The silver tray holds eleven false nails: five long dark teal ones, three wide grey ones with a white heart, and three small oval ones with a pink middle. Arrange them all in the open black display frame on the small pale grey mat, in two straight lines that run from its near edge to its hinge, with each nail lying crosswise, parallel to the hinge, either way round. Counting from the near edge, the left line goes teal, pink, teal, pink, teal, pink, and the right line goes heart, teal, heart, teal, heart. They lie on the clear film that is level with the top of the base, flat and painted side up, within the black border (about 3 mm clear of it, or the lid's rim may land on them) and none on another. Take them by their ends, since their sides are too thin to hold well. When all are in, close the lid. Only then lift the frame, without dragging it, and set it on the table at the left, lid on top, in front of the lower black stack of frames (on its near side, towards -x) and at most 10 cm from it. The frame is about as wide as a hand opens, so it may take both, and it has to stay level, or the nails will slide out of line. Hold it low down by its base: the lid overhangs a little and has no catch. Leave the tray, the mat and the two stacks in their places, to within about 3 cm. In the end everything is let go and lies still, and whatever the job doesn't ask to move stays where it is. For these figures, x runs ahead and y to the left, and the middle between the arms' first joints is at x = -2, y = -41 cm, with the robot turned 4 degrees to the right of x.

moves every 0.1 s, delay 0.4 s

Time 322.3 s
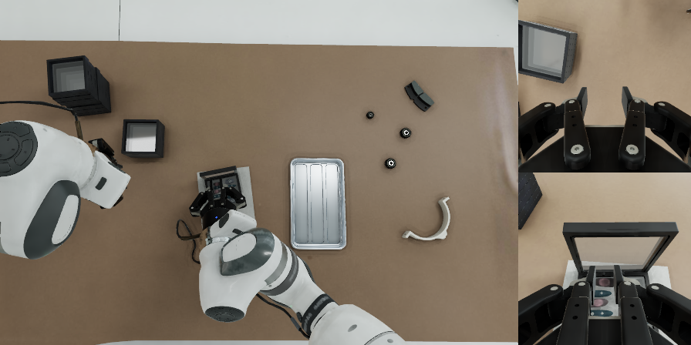C581 R477715281487564576598498519021e561602185 L426690279500600504522504403044e402585166

R494493499
R494493498
R495495498
R497496498
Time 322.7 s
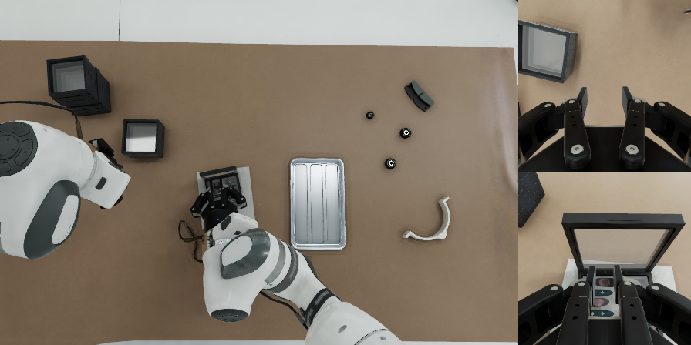C581 R477717281485562577598499520021e560603185 L426690279500600504522504403044e402585166

R500497498
R501498499
R502498499
R502498499
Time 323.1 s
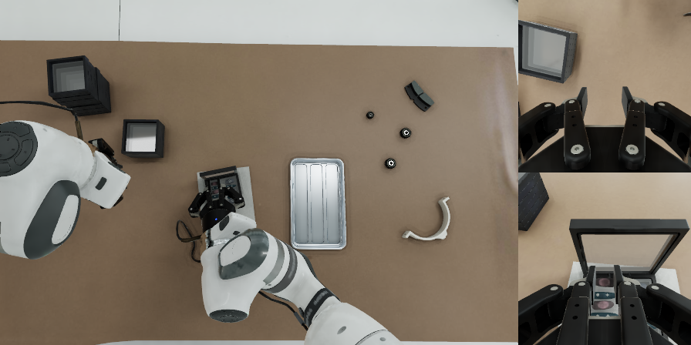C581 R475716281484562577598500520021e560603185 L426690279500600504522504403044e402585166

R502498499
R501498499
R501498499
R501498499
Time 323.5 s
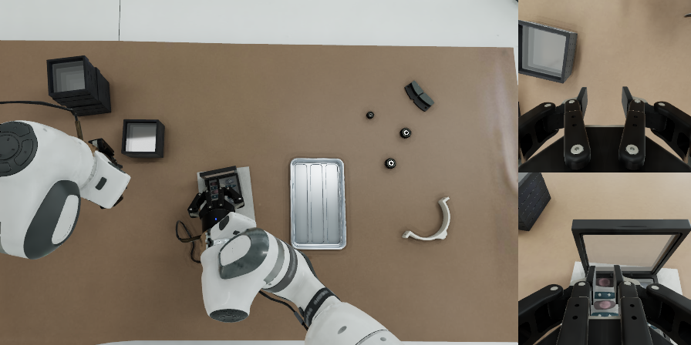C581 R475716281484562577598501520021e560603185 L426690279500600504522504403044e402585166

R502498499
R502499498
R502500498
R502501498
R502501498
R502501498
R502501499
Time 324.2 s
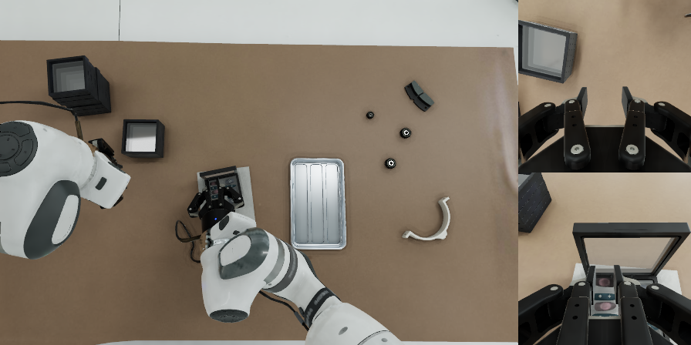C581 R475715281484562577598501520021e560603185 L426690279500600504522504403044e402585166

hold
R501501500
R500501501
R500502502
R500502503
R499503503
R499504503
R499505503
R499505504
R499506504
R499507504
R499508504
R499508503
R498509503
R498510504
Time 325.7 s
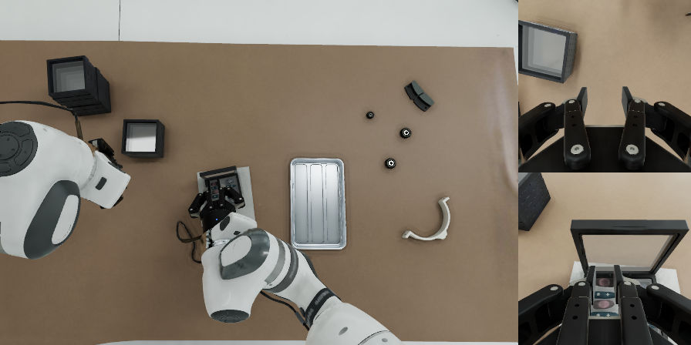C581 R475716281484562577598500521021e560602185 L426690279500600504522504403044e402585166

R498510504
R497511504
R497512504
R497512505
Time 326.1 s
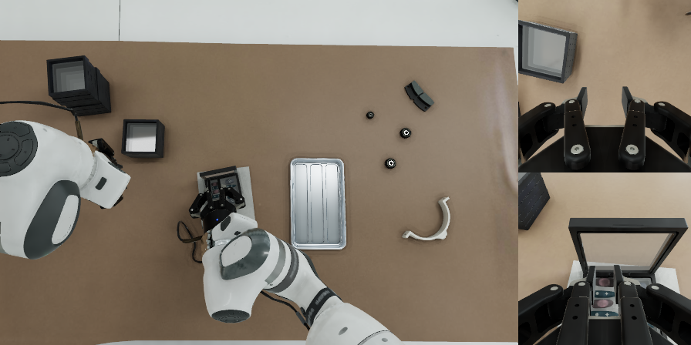C581 R476716280484562577598500521021e560602185 L426690279500600504522504403044e402585166

R497513505
R496513505
R496512505
R496512505
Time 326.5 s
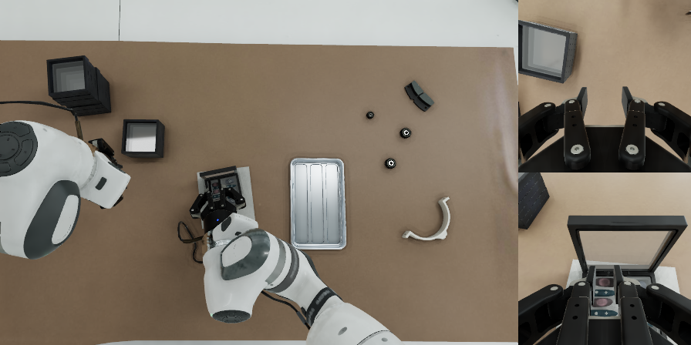C581 R476716280484562577598500521021e560603185 L426690279500600504522504403044e402585166

R496511505
R496510505
R496510506
R496510506
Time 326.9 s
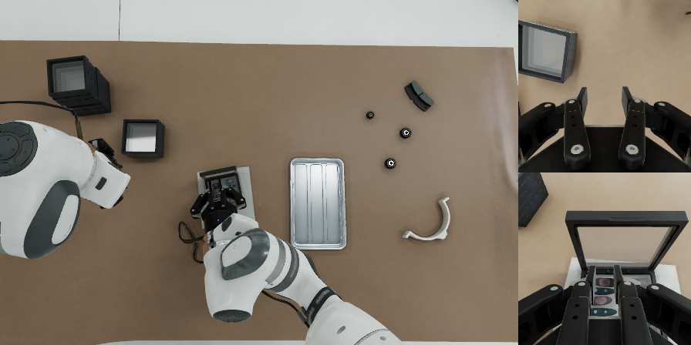C581 R476717280484562577598500521021e560603185 L426690279500600504522504403044e402585166

R495509506
R494506506
R494502506
R496501504
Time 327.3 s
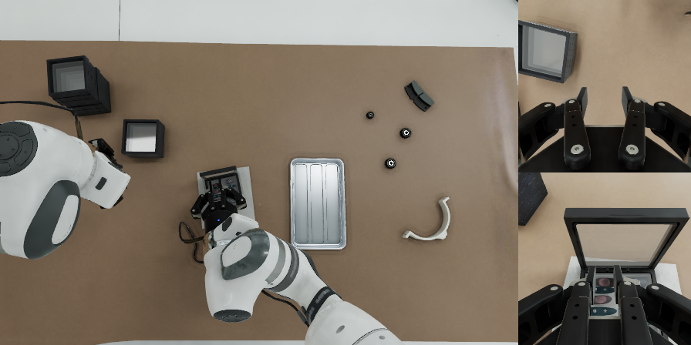C581 R477719280484562576598500520021e560603186 L426690279500600504522504403044e402585166

R498500502
hold
hold
hold
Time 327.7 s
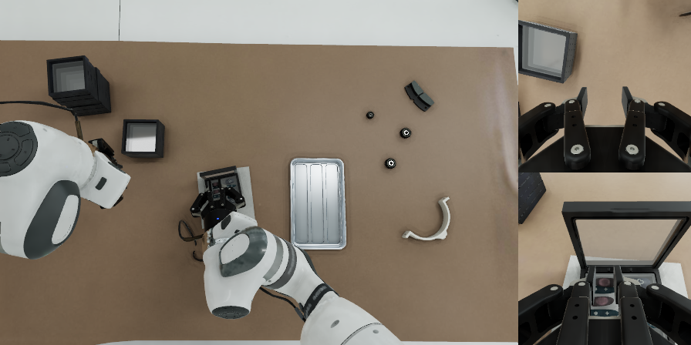C581 R475720281484562577598500520021e559605187 L426690279500600504522504403044e402585166

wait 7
R501499499500500500514
R501499499500500500507
R501499499500500500507
hold
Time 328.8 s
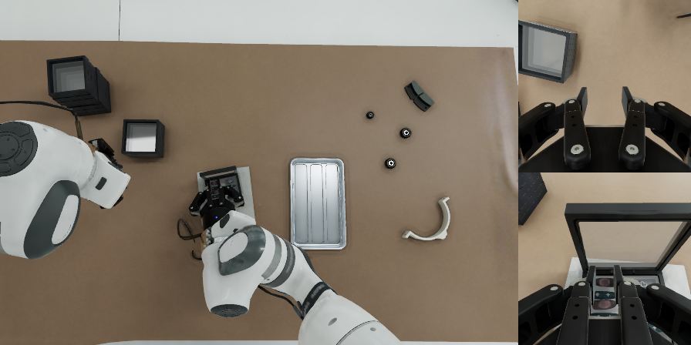C581 R475720282484562577598501520021e558605187 L426690279500600504522504403044e402585166

hold
hold
hold
hold
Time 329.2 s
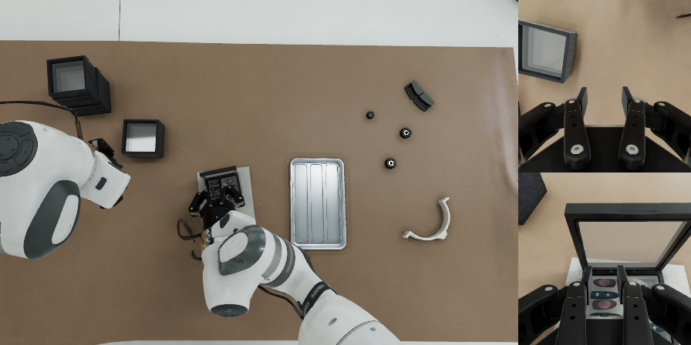C581 R475720282484562577598501520028e558605187 L426690279500600504522504403044e402585166

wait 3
R501498499
R501497498
R501495498
R501494498
R502492497
R502491496
R502488494
R502486493497500498500
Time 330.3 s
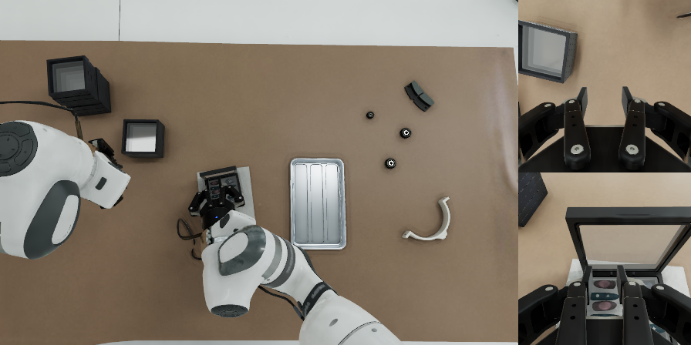C581 R475719282484562577598501520028e559605187 L426690279500600504522504403044e402585166

R503485491492500497500
R503484490487500496500
R504484490483499495500
R505485490480499494500
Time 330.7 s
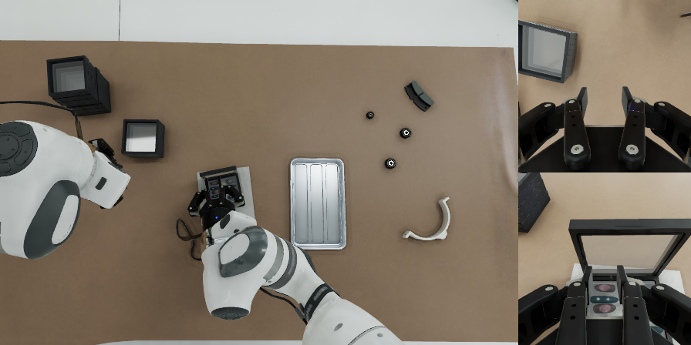C581 R475716282483561577598502520028e560603186 L426690279500600504522504403044e402585166

R505489489478499494500
R504493489477499494500
R504499490482499495500
R503502493488499496500
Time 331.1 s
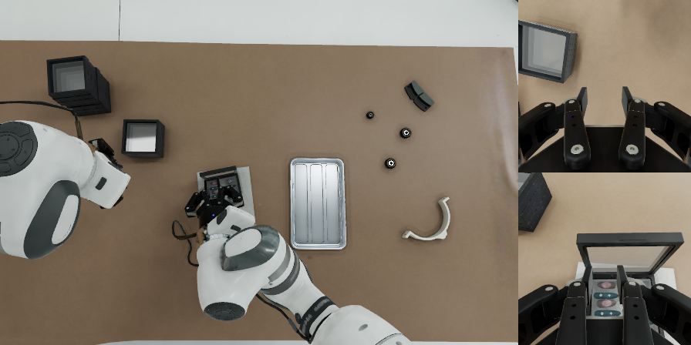C581 R475710280486572568598501519028e564600185 L426690279500600504522504403044e402585166

R501503494491499497500
R500504494491499497500
R501502494489498496500
R502500494488498496500
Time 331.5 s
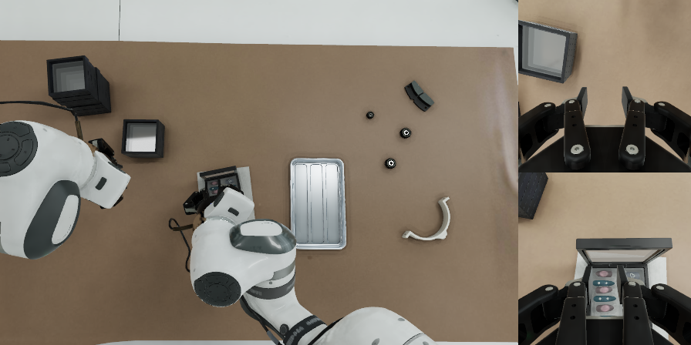C581 R476707278488583554598501520028e568598186 L426690279500600504522504403044e402585166

R505498495486498496506
R507497494484498496506
R511498494482498498506
R512499493481498499500
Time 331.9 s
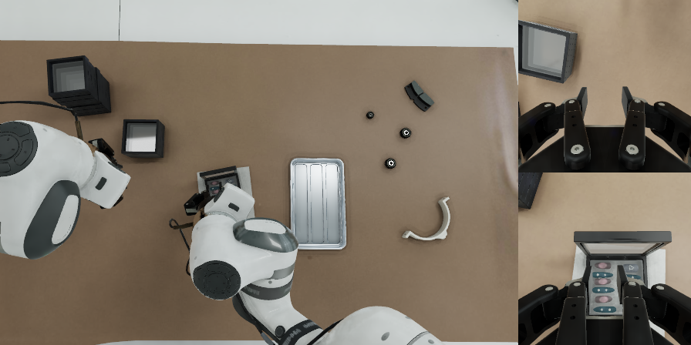C581 R477708276489588547598501521028e570598187 L426690279500600504522504403044e402585166

R515502494481498501500
R517504494482498502500
R518505494482498504500
R518506493483498505500
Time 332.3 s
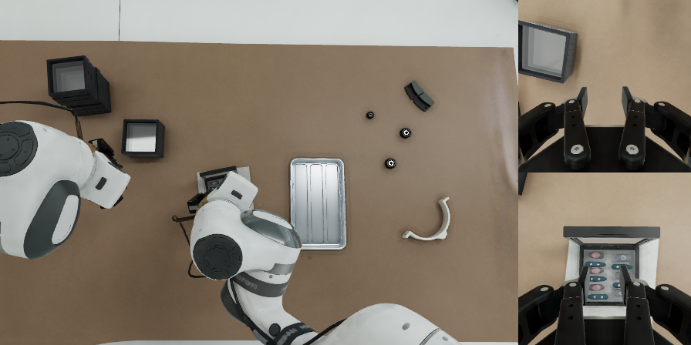C581 R481706275491594534598502521034e573597188 L426690279500600504522504403044e402585166

R519506493483498507500 L503500501
R519508493484498509500 L506501501
R520509493485498511500 L513501502
R520510493486498512500 L520502502
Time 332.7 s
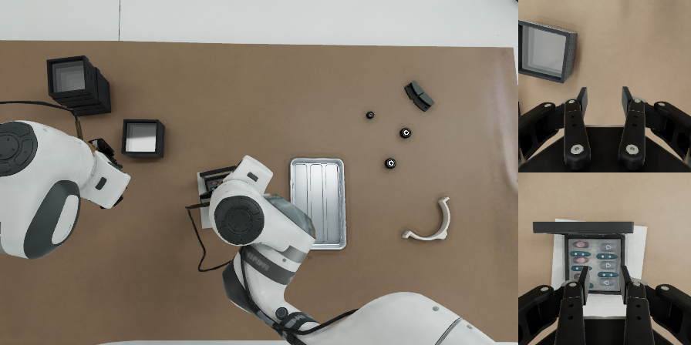C581 R488707275489597519598507520034e577597190 L426690279500600504522504403044e402585166

R518510494487498514500 L529502504
R515510495488498516500 L534502506500500500500
R512509498489498518500 L538502508
R509509500490498520500 L539503511
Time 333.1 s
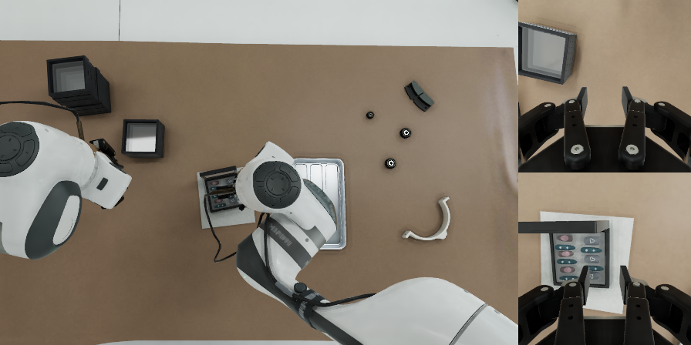C581 R495709275480598506597518519034e582597192 L428690279500600504521504402044e402585166

R504509503492498521500 L541506513
R500510505493498522500 L542509515
R494510506494498521500 L545513515
R491509506495498519500 L544516516
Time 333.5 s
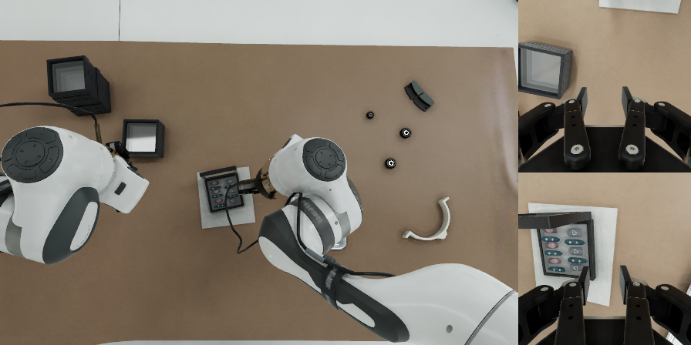C581 R503710275467594496593533517034e589597194 L437690278500600505519504402044e403585167

R488507505496498516500 L538515515
R486504504497498514500 L533515515
R485502504498499512500e505511513 L527514515
R484500505498499511500e503510511 L523512515
